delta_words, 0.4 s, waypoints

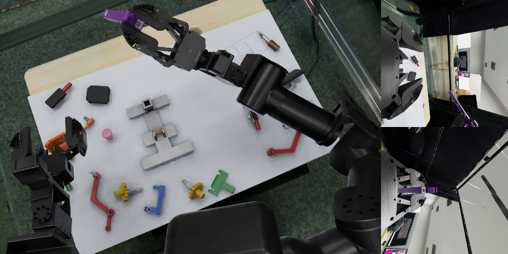R -118 673 423, -86 -44 28, 44 -33 83, 20. L -317 806 251, -25 28 93, 97 -1 26, 82. Camera 1046, 1 96 28, 100 -1 0

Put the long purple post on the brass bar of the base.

R right 19 down 68 near 89 tipaway 16 ccw 16 tipright 3 close 20
